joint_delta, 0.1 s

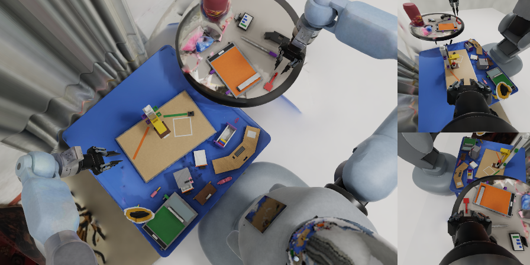R joints 25 1 -73 91 16 14 -73, 326 -448 193, -6 34 -94, 98 18 0, 25. L joints -40 -61 113 -52 -66 -27 74, 524 180 199, -29 -49 -82, -90 43 7, 24. Camera 267 52 1304, 10 -11 -99, -73 -69 0

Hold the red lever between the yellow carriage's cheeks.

R491504492503493498518499 L500500500500500500500501
